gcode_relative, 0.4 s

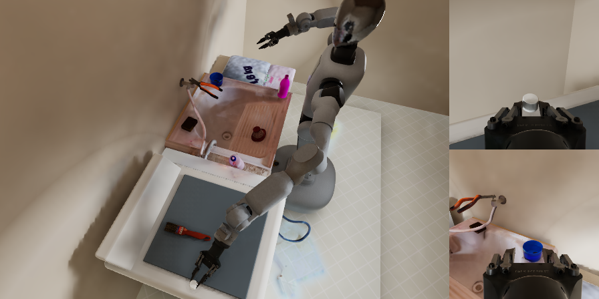R 437 -265 288, 78 46 -42, 50 -86 0, 49. L 325 1093 187, 30 88 -38, 94 -33 -3, 29. Camera 185 1154 1261, 18 -52 -84, -95 -32 0

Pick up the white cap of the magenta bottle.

T1 G91 G1 X0.0 Y0.0 Z0.0 A0.0 B0.0 C0.0 S49.8
T2 G91 G1 X31.8 Y-62.6 Z45.0 A2.8 B-1.4 C-5.9 S17.8
